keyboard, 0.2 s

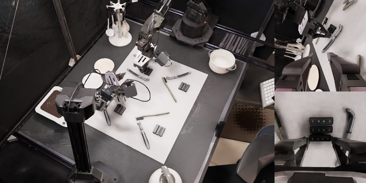R 33 973 797, 0 100 0, -49 0 -87, 40. L -53 913 696, 39 36 85, 28 83 -48, 29. Camera 989, 0 83 56, 100 0 0

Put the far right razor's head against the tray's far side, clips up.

R> x40 L> x1
